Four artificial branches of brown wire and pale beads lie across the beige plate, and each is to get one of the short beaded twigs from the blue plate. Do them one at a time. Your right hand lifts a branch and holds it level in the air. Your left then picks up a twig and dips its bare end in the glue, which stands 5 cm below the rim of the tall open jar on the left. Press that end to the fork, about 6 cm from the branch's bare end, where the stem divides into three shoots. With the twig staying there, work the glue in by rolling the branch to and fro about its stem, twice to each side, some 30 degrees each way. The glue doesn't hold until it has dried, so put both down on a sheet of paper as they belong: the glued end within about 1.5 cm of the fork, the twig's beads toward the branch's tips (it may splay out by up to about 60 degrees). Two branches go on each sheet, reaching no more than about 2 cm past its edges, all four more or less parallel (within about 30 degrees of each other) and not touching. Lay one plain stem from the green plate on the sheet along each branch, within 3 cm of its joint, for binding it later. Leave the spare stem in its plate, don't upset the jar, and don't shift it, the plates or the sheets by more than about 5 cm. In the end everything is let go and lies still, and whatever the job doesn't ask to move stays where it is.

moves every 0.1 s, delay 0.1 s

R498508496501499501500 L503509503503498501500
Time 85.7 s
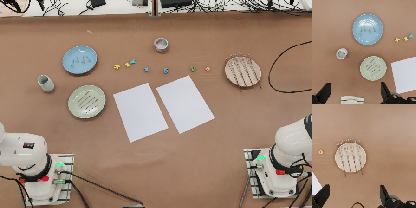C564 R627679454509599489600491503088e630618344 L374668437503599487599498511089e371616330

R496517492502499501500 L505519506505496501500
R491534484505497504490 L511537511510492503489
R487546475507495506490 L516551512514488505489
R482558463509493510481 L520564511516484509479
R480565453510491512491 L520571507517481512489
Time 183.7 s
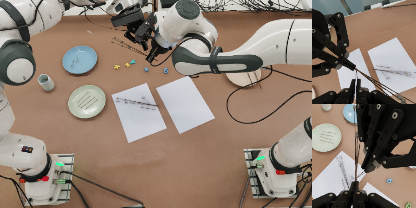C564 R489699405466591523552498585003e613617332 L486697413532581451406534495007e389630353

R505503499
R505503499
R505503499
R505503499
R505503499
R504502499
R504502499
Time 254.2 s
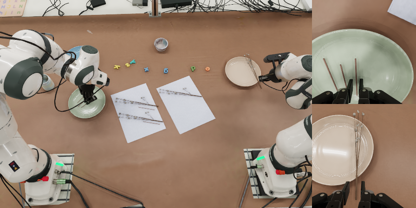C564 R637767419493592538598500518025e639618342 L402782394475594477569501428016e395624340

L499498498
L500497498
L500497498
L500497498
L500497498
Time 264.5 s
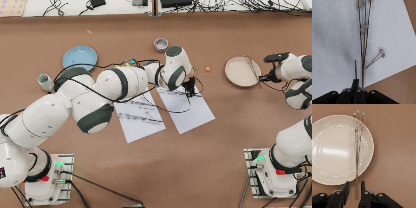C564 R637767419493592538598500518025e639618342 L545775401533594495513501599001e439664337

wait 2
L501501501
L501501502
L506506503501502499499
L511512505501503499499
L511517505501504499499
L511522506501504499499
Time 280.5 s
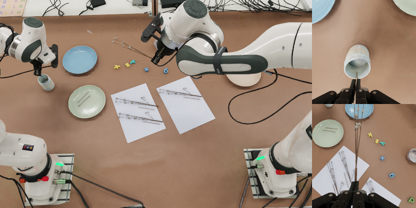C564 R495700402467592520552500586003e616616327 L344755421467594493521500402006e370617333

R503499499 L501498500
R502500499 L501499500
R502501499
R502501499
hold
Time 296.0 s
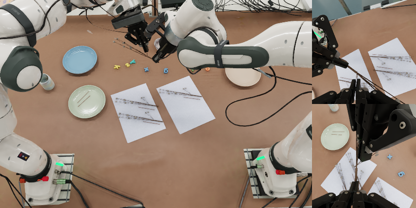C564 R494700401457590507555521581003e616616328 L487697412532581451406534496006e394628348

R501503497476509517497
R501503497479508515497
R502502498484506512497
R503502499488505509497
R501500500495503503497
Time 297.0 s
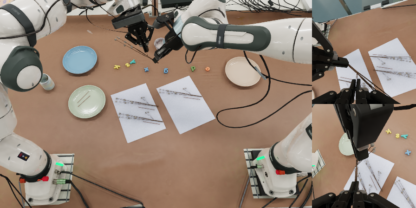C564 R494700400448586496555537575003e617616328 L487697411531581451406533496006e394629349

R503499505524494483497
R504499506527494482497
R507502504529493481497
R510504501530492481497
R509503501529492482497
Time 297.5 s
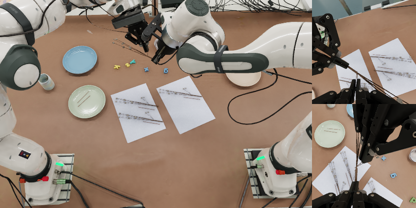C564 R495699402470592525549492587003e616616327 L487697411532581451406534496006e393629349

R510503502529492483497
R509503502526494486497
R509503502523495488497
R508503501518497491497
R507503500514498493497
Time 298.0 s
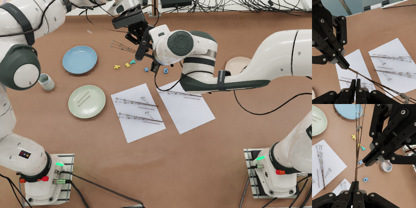C564 R495699403480582553535455582003e615615325 L487697411532581451406534496006e392629350

R505502502507499496497
R504500503501500499497
R503500504494503503497
R502500504489504505497
R501501503482507509497 Le494499502
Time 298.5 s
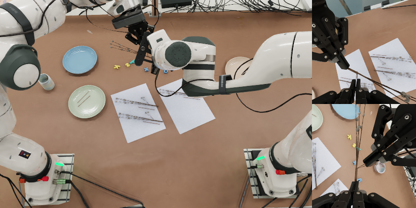C564 R495699403480581555534454582003e615615325 L487697411532581451406534496006e392629350

R500502502478508511497 Le494500502
R499502502474509514497
R499503501471510516497
R500504501469511518497
R500504500468512520497
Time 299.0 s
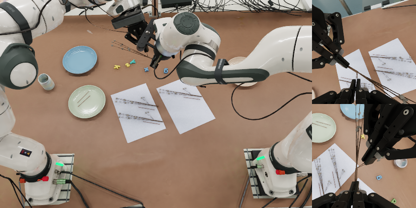C564 R494699401471592527548489587003e615616326 L487697411532581451406534495006e391629350

R502506499468512520497
R504507497469512520497
R504506498472511519497
R504506498475510518497
R504505499479509515497
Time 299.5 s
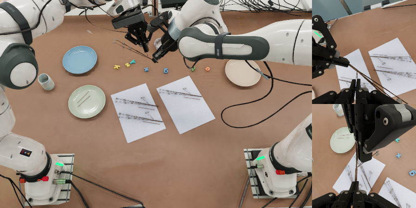C564 R493699400449586498556534576003e616616328 L487697411532581451406534496006e391629350

R504504499483507513497
R504503500488505509497
R504502501492503506497
R503501502499502500497
R501499502504501495497
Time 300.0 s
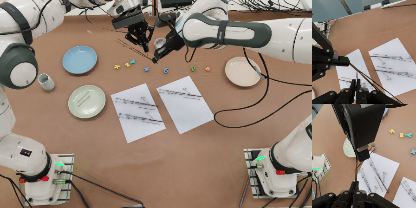C564 R493699400440580491555549568003e617616329 L487697411532581451406534496006e391629350

R503500503510498490497 Le495501503
R504500504515497486497 Le495501503
R505502505519496483497 L501497500
R507505505523495481497 L501497501
R508507504526494480497 L501497501
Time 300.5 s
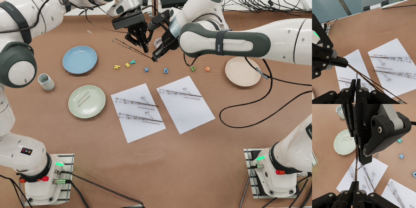C564 R493698401455589505555523580003e616616328 L486698411531581451406534496006e390629351

R509508503528493480497 L501497500
R511509501529492480497 L502497500
R514510501529492480497 L501497500
R514510501528493482497 L500498501
R514511501526494484497
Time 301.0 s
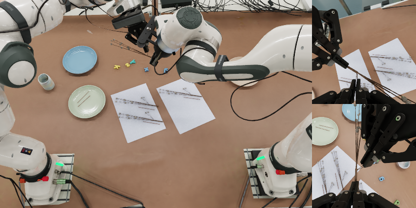C564 R494698403474589538543476587003e615615326 L487697411532581451406534496006e390629351

R513510501522495486497
R513510501519496488497
R513510501514499491497
R512510501509500494497
R510509503501502498497
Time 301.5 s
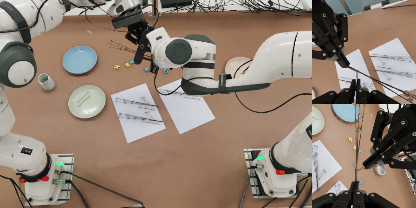C564 R493698403479579558532450580003e615615325 L487697412532581451406534496006e390629351

R509507506495503500497
R508507505488505504497 Le495500503
R507508504483507506497 Le495500503
R506509503477508509497
R506510502474510512497
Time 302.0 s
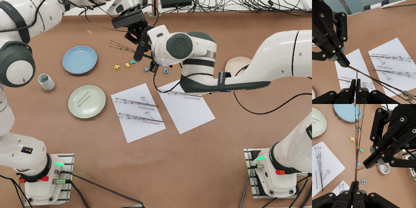C564 R493697402477585548538463584003e615615325 L487696412532581452406534496006e389629352

R505511501473510513497 L501503499
R504509501473510514497 L501503498
R505509501478508511497 L501502498
R506508502483506509497
R507509502490504505497
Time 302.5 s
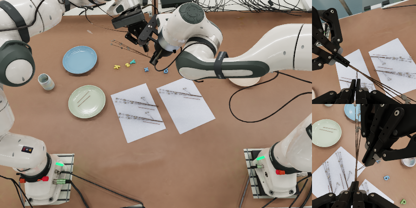C564 R493697402467591524550496587003e616615326 L487697411532581451406534496006e389629352

R507510500495503501497
R507510500497502500497
R507510500497502500497
R507510500497502500497
R507510500497502500497
R507510500497502500497
R507510500498502500497
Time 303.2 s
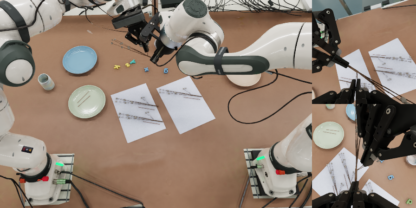C564 R493698402466592521551499586003e616615327 L487697411532581451406534496006e389629352

R507510500
R506509500
R506507499 L499497499
R506506499 L499496499
R506506499 L499496499
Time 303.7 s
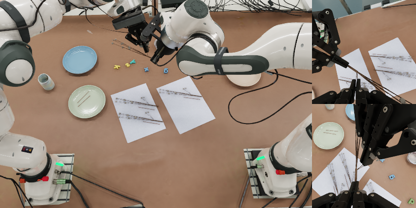C564 R494699402465591521552500585003e616615326 L487698412532581451406534495006e389630352

R506506499 L499496499
R515509497499499499497 L505504502499497500495
R524512495499498499497 L512512505499495501495
R529519495500495500497 L519524509499492502495
R531524495501493500497 L523534513500490503495
R528525495501493500497 L524535511500489503495
R523522496502493500497 L523532508499489502495
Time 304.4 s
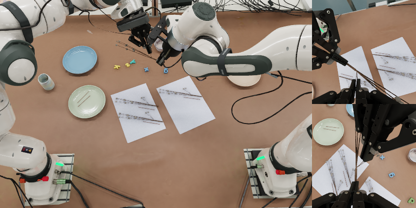C564 R502706402464592518548501588003e619615325 L492703414535581453406532486006e390631354

R520519499503491501497 L525534505498487502495
R521519501503489502497 L528538503498484502495
R527525503504486503497 L536548503497480502495
R533532505504484503497 L542556503496477503495
R539536501504484503497 L548561500495477502495
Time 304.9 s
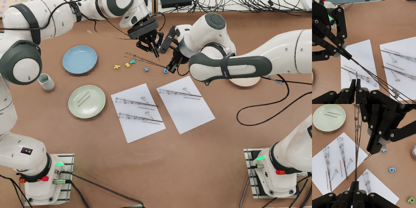C564 R512719403461591514536501593003e621614325 L501715416540582460410528468006e394635356

R541538497504485503497 L551562498494478502495
R544537491504487503497 L556560496495481502495
R545535486504488503497 L558558496496483502495
R546533481504490503497 L560556490497486503495
R546531477504491503497 L560555486497487503495
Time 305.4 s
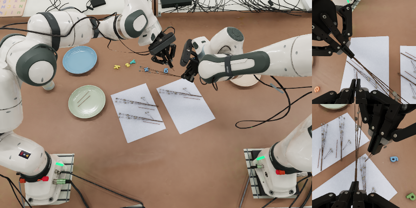C564 R532739402458590509522501598003e622614326 L518734414546582465419523446006e402642359

R545529473504492502497 L561554481497489503495
R544529471503493502497 L560554478497489502495
R541535470502494501497 L559555475497490502495
R539541472501494501497 L557556474497490502495
R532544475501495500497 L551557475497492503495
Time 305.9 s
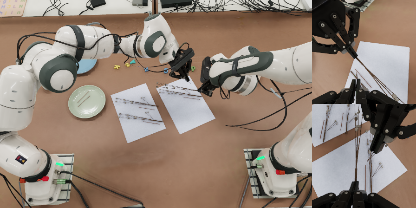C564 R552756391456590506516501599003e623614326 L539750403548581466426517435006e415654360

R527546480501496499497 L545559476498493503495
R513544488502497499497 L532558478498497504495
R502541494502498500497 L520557480498499505495
R495535497 L510554484498501505495
R491530499 L504550487498501505495
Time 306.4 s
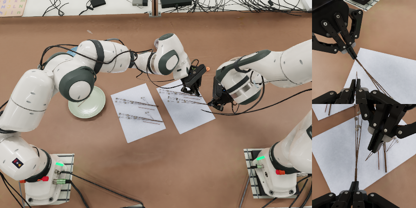C564 R565772383456590506515501599003e617616331 L550766392546581463428510432006e424665359

R487522500502498501497 L500542490499501505495
R486516501502498502497 L499536492499501504495
R484512503501497502497 L500530494500501504495e508521500
R483509505501497503497 L501527496500501504495
R482508507501498503497 L502524496500501503495
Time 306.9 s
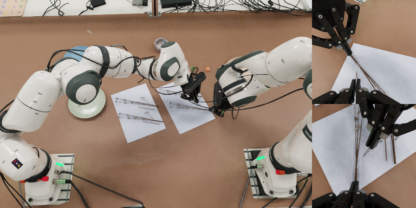C564 R566780380457590506515501599003e610619336 L549776390543581460427506432006e426672360

R483508508502498503497 L503523496
R483505509502498502497 L503520496
R484503509502498502497 L503518496
R483501509501498502497 L503515496
R483500509501498502497 L503513496
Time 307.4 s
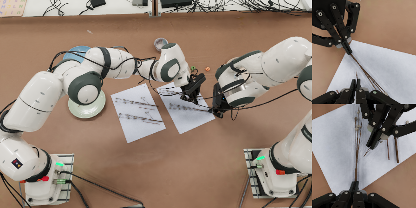C564 R566782380457590506516501599003e608620337 L549778390543581459427505432006e427674361

R484499508501498502497 L503513496
R484499508501498502497 L503513496
R486500507501498502497 L503513497
R491501504 L503510498
R496502502 L502506500
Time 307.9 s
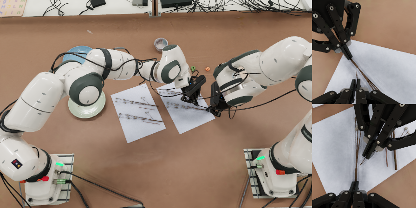C564 R562781382455589506514500599003e607621338 L549781388542581459426504433006e427676360

L500502502
L499499503
L498498503
R501498500 L498498501
R500498499 L498498499
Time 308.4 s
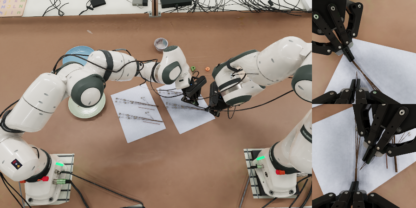C564 R562782382455589506514500599003e606621339 L550782389542581460426505432006e428677360

R500498499 L498498498
R500498499 L498498498
R500498499 L498498499
R500498499 L498498499
R500498499 L498498500
R500498499 L498498500
R500498499 L498498499
R500498499 L498499499
R500498499 L498499498
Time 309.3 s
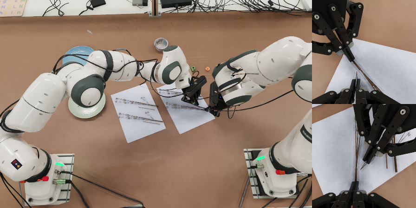C564 R562782382455589506514500599003e606621339 L550782389542581460426505432006e428677360

R500498499 L497500498
R500498499 L497500498
R500498499 L498500499
R500498499
R501498499
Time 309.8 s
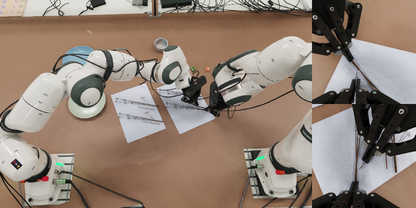C564 R561782382455589506514500599003e606621338 L550782389541582460426504433006e428677360

hold
hold
hold
hold
hold
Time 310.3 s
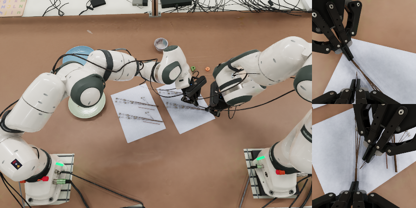C564 R562781381455589506514500599003e607621338 L549782389541582460426504433006e428676360

hold
L499500498
L497500497
L498500497
L498500498
R500501501500500500514 L500499500500499499514
R500501501500500500512 L501499501500499499510
R500501501500500500511 L502499502500499499510
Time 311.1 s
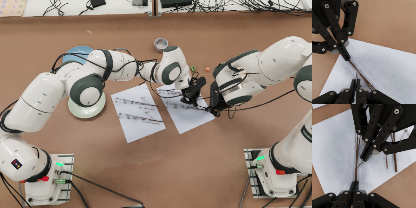C564 R562781382455589506514500599014e607621338 L549782388540582459426503433015e428675360

R500500500 L502499502
R500493500500499500500 L501492502
R500486500501497500500 L501484502
R503469500502493502500 L498467503501499499500
R506452500503489503500 L494452503501498500500
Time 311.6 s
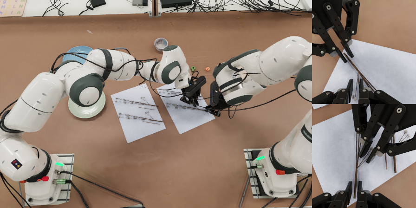C564 R562780382455589505510499599015e611619336 L549779389541582460426504433016e427672359

R516439506503491505509 L479451503502494502500
R525432511504494508509 L464455502503490504500
R539435520502504509522 L442472502505484507500
R549441526499511510514 L425486502507479509500
R552450528496519507524 L413495500508475511500
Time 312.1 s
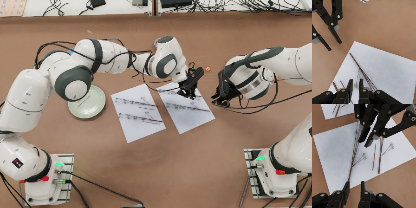C564 R571760390449586506505496600036e629614323 L539765392541586471436505423016e420655356

R550456529495524504512 L407498499508473513500
R543462527494526499520 L407496498507472513500
R538466525493527495509 L410493498506472513500
R534469523491526490516 L414492498506473513500
R532471523490525486508 L417491498506473513500
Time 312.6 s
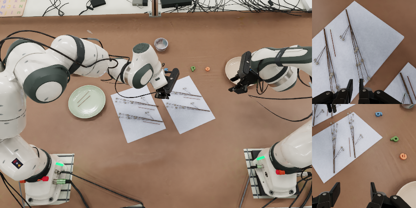C564 R589747401454588515536503593057e641614308 L504766394531595490466502406016e409634344

R532472523489523482516 L419492498505474514500
R531472526488522480508 L420492499504474514500
R530472527487519479515 L422492500503475514500
R529473528487518479508 L423493501502475514500
R525476527488514482512 L423493500501475514500
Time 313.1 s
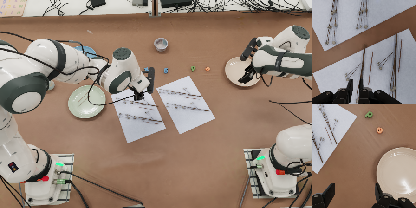C564 R602738407482598510559503581081e633614301 L471766394513599501501501400016e400623333

R521481526489512484500 L423492500499475514500
R515487525491509488507 L424491501498475514500
R512491524492507490500 L425491502497476514500
R506495520494505494500 L426491503496476514500
R501498516496503496500 L426491504496476513500
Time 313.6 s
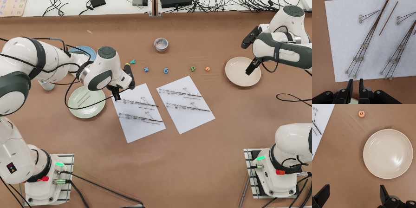C564 R610731412497600502568500573088e628614304 L439766393493600497536500407016e391619329

R498500513498502497500 L426491506495475513500
R497500511498501497500 L425491508494475512500
R497500509 L426495509493476512500
R497499510 L428499510493477511500
R497499509 L442512510494481509500
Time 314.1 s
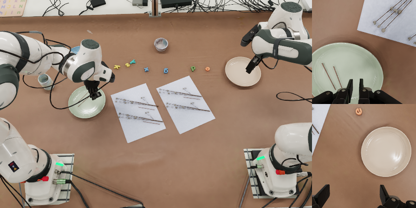C564 R610731414500600500569500573088e628613307 L408766392481596481566498425016e386617330

R497501507 L456526510496485507500
R498501504 L475537510498492505500
L489546510498496504500
L501544512499499503500e528523538
R500499498 L507538513e524522534
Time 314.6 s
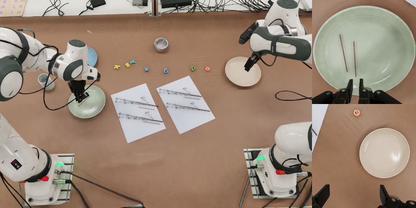C564 R609732416500600499569500572088e628613311 L394775391478594474576499434016e386619335

R500498498 L511525515
R500498498 L511515517
R500498498 L511507518
R500498498 L511505518
R500498498 L511504517
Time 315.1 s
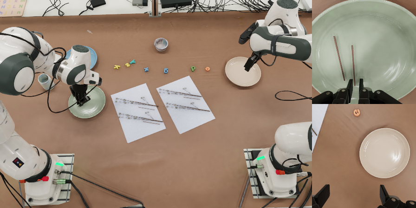C564 R609732416500600499569500572088e628613311 L394780390477593473576500435016e390623341

R500498498 L511505516
R500498498 L509505513
R500499498 L507506509
R500499498 L503505504
R501500498 L501504501
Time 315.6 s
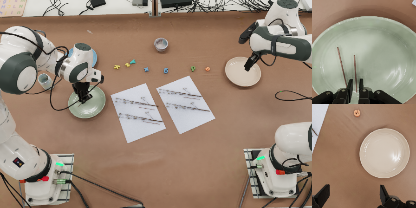C564 R609731416500600499569500572088e628613310 L396781395477594474575500434016e391624342

R501501498
R501502498
R501502498 L500497499
L500497499
L500497499
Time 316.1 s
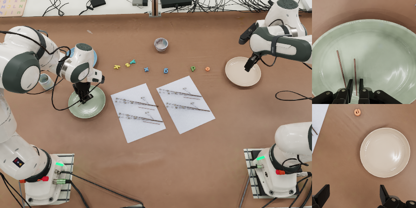C564 R609731415501600499569500572088e628613310 L396782395477594474576500435016e392625343

L500497499
L500497499
L500497499
L500497499
L500497499
L500497499
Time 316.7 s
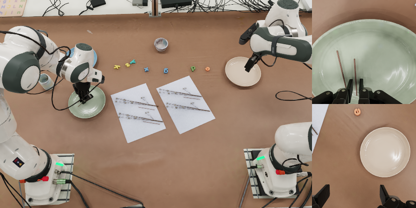C564 R609731415501600499569500572088e628613310 L396782395477594474575500434016e392625343

L500497499
L499497498
L499498498
L499499497
L499499497
L499500497
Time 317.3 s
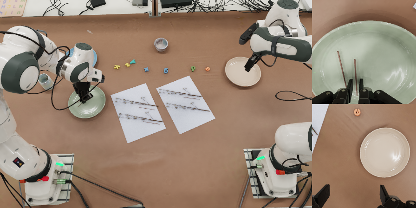C564 R609731415500600500569500572088e628613310 L397781395477594474575500434016e391624343

L499500498
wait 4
L500501501
L500503502
L501504502
L501505502
L501507503
L502508503
L502509504
L502511504
L502512504
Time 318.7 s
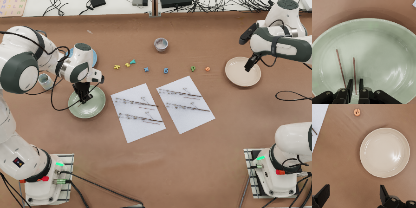C564 R609731415500600500569500572088e628613310 L397781395478594474575499434016e391624343

L502513504
L502515504
L502516504500500500500
L502517505
L501518505
L501517504499500501484
L501516504499500501484
L501516504499500501485
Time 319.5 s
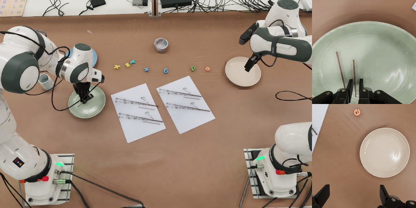C564 R609731415500600500569500572088e628613310 L397782395479594474576499435003e391624343

L501517503
L501516504
L501517504
L501509504
L501501504
L502482503
L503463503
L512450501499496501499
L522442499500492501499
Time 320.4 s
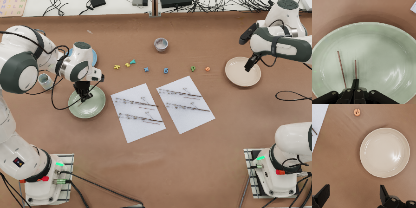C564 R609731415500600500569500572088e628613310 L398777396480594473576498435001e390623341

L542452495501484501499
L560467490501476502499
L575484487500471503499
L581496487499468504499
L583502488498467504499
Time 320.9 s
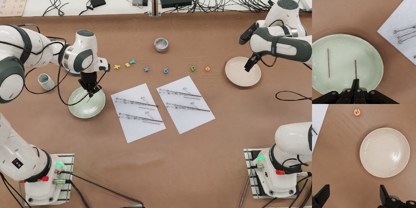C564 R609731415500600500569500572088e628613310 L419764393490595470591496458001e388620334

L583506491498466504499
L582509493498466505499
L583510494497466505499
L584510494497466505499
L586511494498466504499
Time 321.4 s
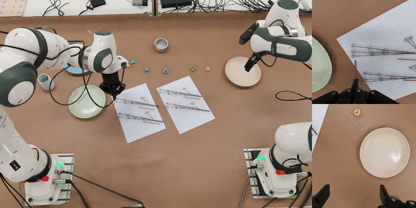C564 R609731415500600500569500572088e628613310 L449763389504594467600496499001e396623335

L586511494498466504499
L587512494499466504499
L587511494499465504499
L588512494499465504499
L588512493498465503499e535525508
